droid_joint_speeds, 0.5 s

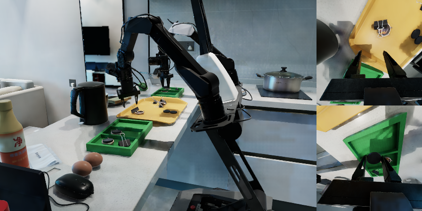R joints 9 124 -87 40 -6 -62, 379 -286 82, -6 -8 -100, 95 -32 -3, 38. L joints -14 120 -76 19 -12 34, 389 181 77, 9 -34 -94, -76 -63 16, 54. Camera -152 1132 389, 37 -89 -28, -92 -38 0

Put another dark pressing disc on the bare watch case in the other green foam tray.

[-0.18, 0.12, -0.30, 0.17, -0.03, -0.17, 0.74, -0.09, 0.08, -0.06, -0.10, -0.07, -0.20, 0.45]
